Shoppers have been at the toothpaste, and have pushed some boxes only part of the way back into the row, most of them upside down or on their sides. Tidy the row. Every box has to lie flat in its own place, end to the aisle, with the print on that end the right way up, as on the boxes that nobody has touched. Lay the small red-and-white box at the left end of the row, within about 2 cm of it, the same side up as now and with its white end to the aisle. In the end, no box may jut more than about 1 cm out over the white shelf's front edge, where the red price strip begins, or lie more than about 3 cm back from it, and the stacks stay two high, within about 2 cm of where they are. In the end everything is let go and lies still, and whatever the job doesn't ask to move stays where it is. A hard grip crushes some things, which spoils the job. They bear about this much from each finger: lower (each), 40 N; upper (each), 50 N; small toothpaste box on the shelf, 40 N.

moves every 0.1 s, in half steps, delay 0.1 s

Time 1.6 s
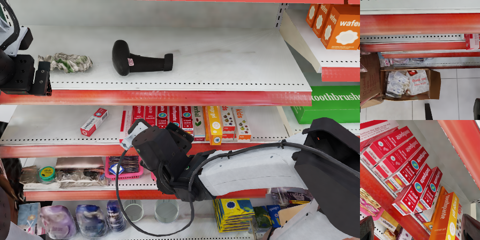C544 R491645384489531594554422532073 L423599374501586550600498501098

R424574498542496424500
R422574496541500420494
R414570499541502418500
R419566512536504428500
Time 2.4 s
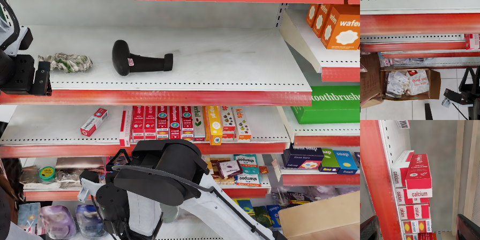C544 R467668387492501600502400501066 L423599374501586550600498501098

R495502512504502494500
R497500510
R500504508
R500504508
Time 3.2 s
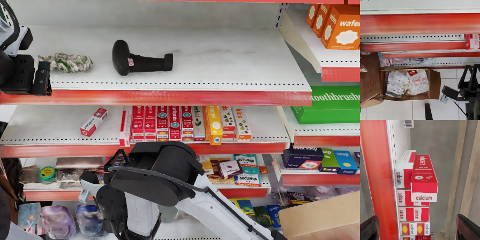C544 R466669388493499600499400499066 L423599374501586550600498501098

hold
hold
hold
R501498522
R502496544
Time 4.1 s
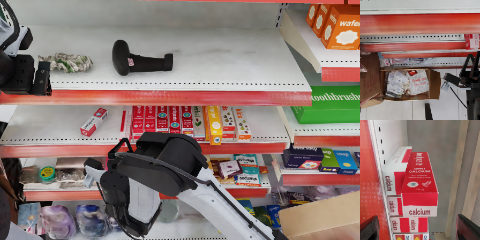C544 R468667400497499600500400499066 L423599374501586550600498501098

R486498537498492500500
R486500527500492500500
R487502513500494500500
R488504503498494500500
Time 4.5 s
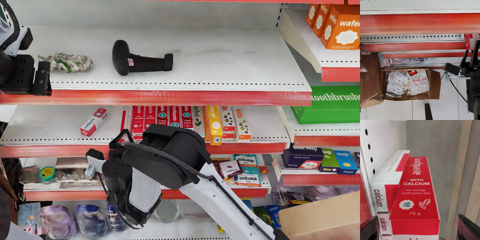C544 R467667405495499600500400499066 L423599374501586550600498501098

R490504499
R492502500
R494500500
R494500500
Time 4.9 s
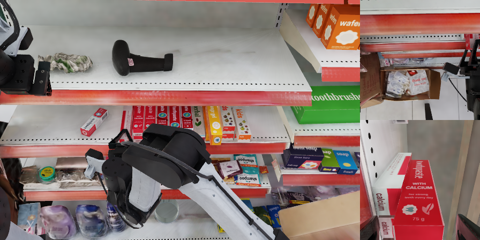C544 R467667405494499600499400499066 L423599374501586550600498501098

R496498500
R496496500
R498496500
R498496500
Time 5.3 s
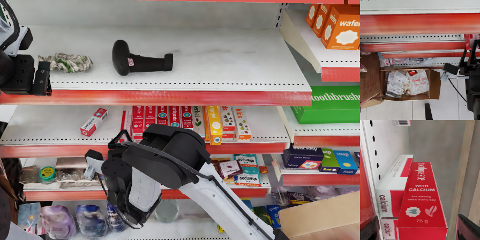C544 R466668405493500600499400500066 L423599374501586550600498501098

R500496500
R500494500
R500496500
R500496500
R500496500502500500495
R500496500502500500495
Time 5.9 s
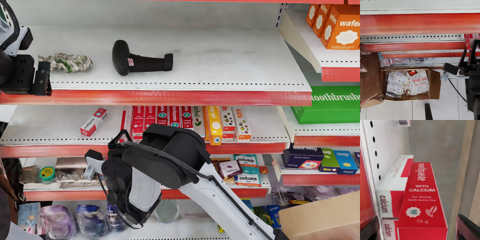C544 R466668405493500600500400500065 L423599374501586550600498501098

R500496500500500500491
R500496500500500500491
R500496500500500500491
R500496500500500500491
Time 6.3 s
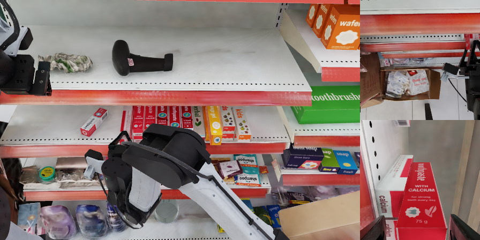C544 R466668405493500600500400500052 L423599374501586550600498501098

R500496500500500500491
R500496500500500500491
R500496500500500500491
R500496500500500500491
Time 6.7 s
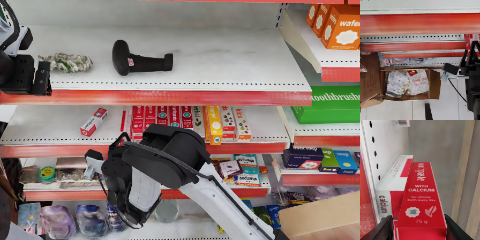C544 R466668405493500600500400500039 L423599374501586550600498501098

R500496500500500500491
R500500500500500500491
R500502498500500500491
R500502498500500498491
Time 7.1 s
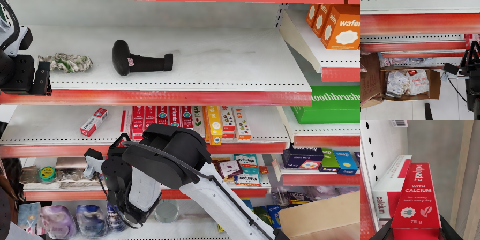C544 R466667406493500600500400500031 L423599374501586550600498501098

R500502498500500498491
R500502498500500500506
hold
R504476498
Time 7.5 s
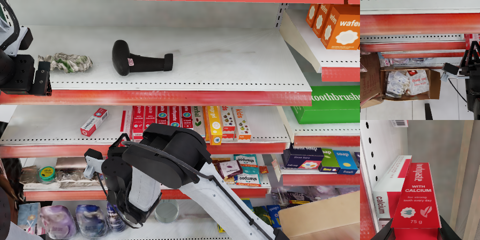C544 R466667406493500600500400500030 L423599374501586550600498501098

R506448496502500502500
R506426492503500524500
R505410490507500548500
R503432488503500588500
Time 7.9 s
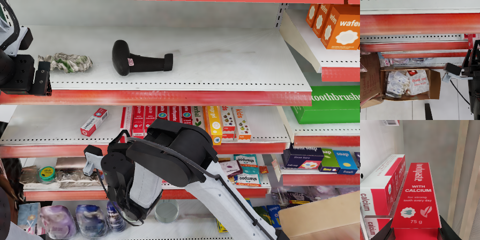C544 R466659405493499600507400499030 L423599374501586550600498501098

R503464484499498618500
R505490486494498640500
R503500486492498652500
R500506492491498658500
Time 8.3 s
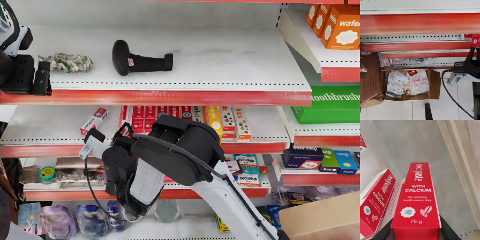C544 R466656405494496600561420500030 L423599374501586550600498501098

R498512496491496662500
R498516502490498636500
R498522508490498610500
R497526510492500578500
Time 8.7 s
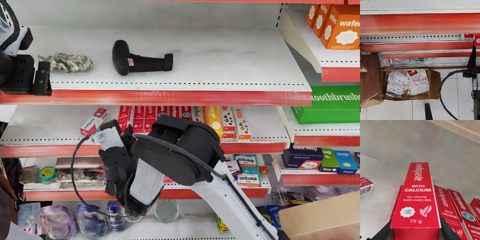C544 R465657405495497600597476504030 L423599374501586550600498501098

R493522510495500558500
R496520508496500536500
R498522506497502520500
R498520506497502510500
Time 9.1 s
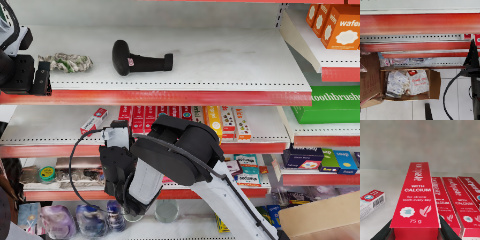C544 R464657405496498600600498504030 L423599374501586550600498501098

R498518506
R500518506
R500518504
R502516504
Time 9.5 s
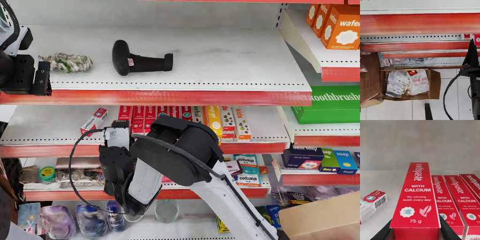C544 R464659405496498600600500504030 L423599374501586550600498501098

R502508504
hold
hold
hold
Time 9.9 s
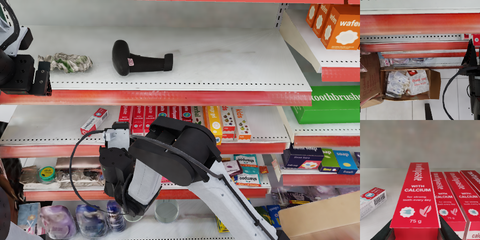C544 R464660406496499600600501504030 L423599374501586550600498501098

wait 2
R500510508502498498500
R499520516
R499534514
R498540508500496496500
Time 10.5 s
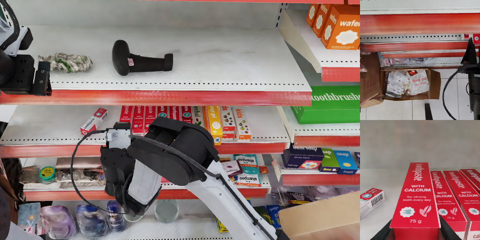C544 R465663408497498600600502503030 L423599374501586550600498501098

R494534502500494496500
R496536500498494494500
R498536500498494492500
R496518500500496496500
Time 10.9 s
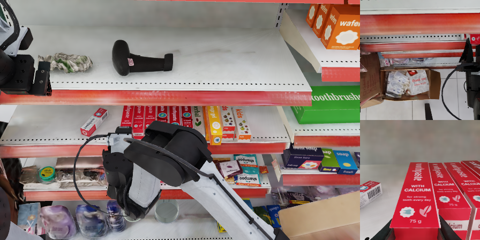C544 R465668408496498600600501504030 L423599374501586550600498501098

R494504500
R494498500
R496500500
hold
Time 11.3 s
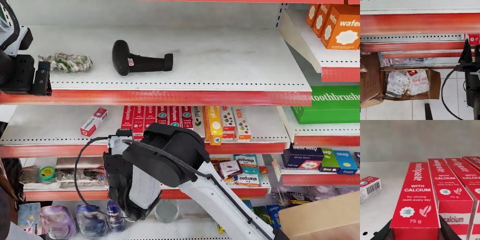C544 R464668408496498600600502504030 L423599374501586550600498501098

hold
hold
hold
hold
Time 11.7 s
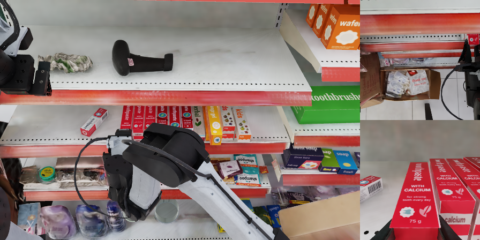C544 R464668408495498600600500505030 L423599374501586550600498501098

hold
hold
hold
R500500498500500500527
R500500500500500500527
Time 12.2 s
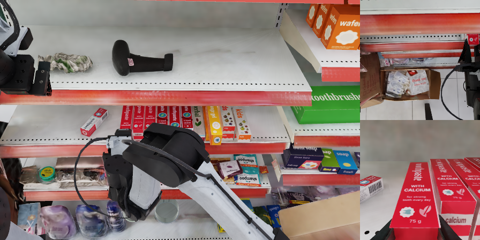C544 R464668408495497600600501505041 L423599374501586550600498501098

R500502500500500498515
hold
hold
hold
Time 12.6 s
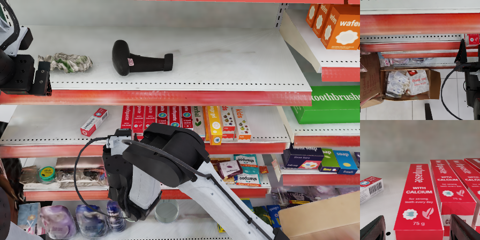C544 R464668408495497600600500505056 L423599374501586550600498501098

R503494484498500502500
R504488468
R505494448498504504500
R504496434498506504500
R497496450498506506493
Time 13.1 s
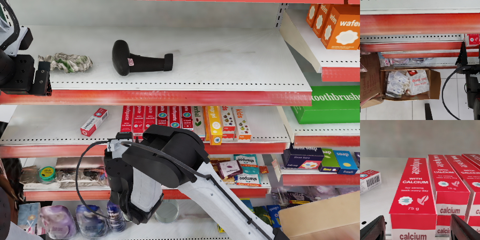C544 R464670404495499600600498505056 L423599374501586550600498501098

R501504476498506504493
R508500494498506504486
R508498496498506504486
R506498494500504504486
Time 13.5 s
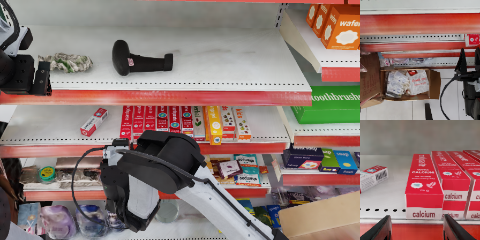C544 R463671401495499600600499505038 L423599374501586550600498501098

R506496494500504504486
R504496494500504502486
R504498494500504502486
R506498494500504502487
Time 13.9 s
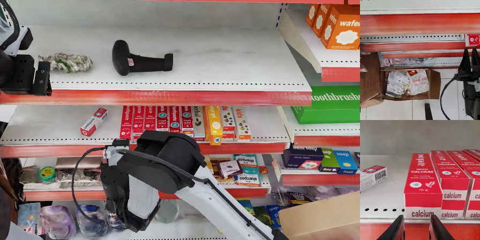C544 R464671401496499600600499504018 L423599374501586550600498501098

R504498496500504502490
R502498496500502502495
R500498496
R498498496
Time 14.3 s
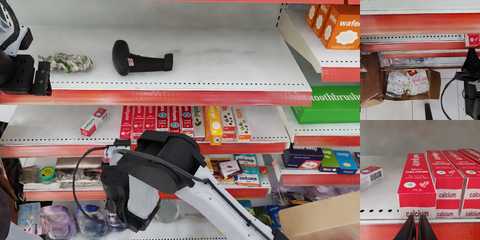C544 R465671401498499600600500502005 L423599374501586550600498501098

R498498496
R498498496
R497496512
R496494528
R496492542
R493486554
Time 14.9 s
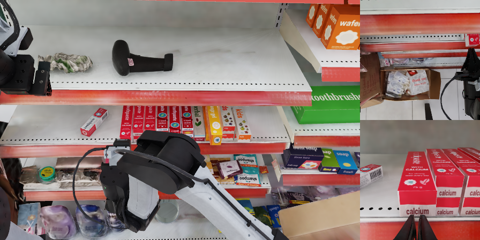C544 R464671402498500600600499502005 L423599374501586550600498501098

R495486554
R493488546
R492492534
R492494528
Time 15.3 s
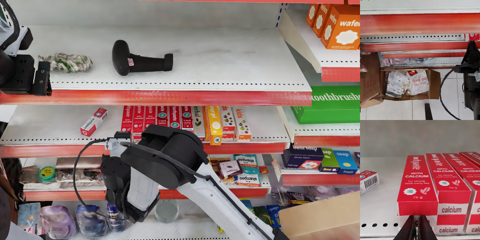C544 R464670408499500600600499501005 L423599374501586550600498501098

R495496524
R495496522
R495498520
R497498518
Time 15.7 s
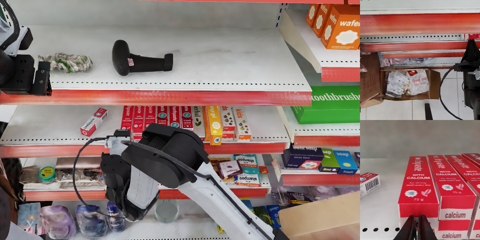C544 R464669408498500600600500502005 L423599374501586550600498501098

R497498518
R497498518
R499500514
R500504508
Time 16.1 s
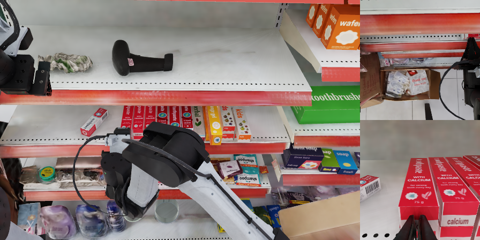C544 R464669410498499600600501502005 L423599374501586550600498501098

R498506504
R498506500
R500508500
R502508500
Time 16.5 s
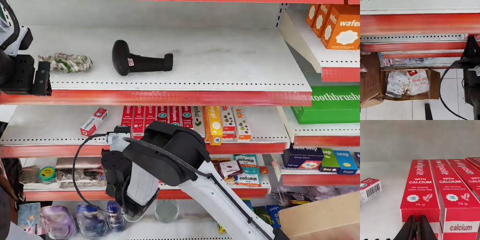C544 R463668411497499600600501503005 L423599374501586550600498501098

R502506500
hold
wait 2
R501492474496500500500
R503482448492500500500
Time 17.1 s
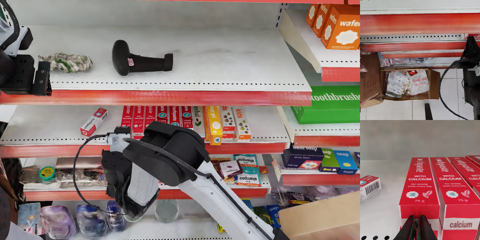C544 R463670411497500600600500503005 L423599374501586550600498501098

R517458413486502501500
R518418387484502507500
R542382396483504517509
R573372420483508525509
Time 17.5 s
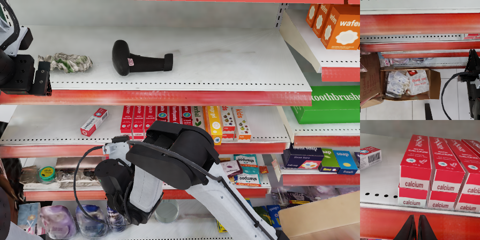C544 R467668395495516599599488507009 L423599374501586550600498501098

R603382452478512527514
R614394470479512525510
R613402482476508527515 L522510503504500500500
R613410486475506523511 L542520506510500501500
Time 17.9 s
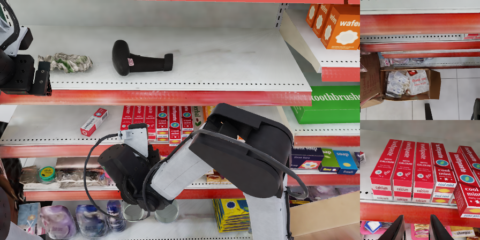C544 R485652389500532595599490503028 L423599374501586551600498501098

R609416486473502521515 L578538508518498501488
R603422484473500519510 L600548506524494499488
R601426484471498516514 L610556504524490497486
R595422485473496517510 L604560506524482497492
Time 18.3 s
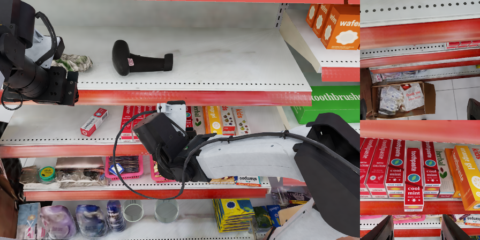C544 R507642386505551586600491500046 L442607377506578562600498492083

R587408489475496519515 L598564509524478499488
R585404489477492517510 L592564511526476499491
R585408489475490513515 L587560513528476502488
R585410489475488511510 L585558515530476502492
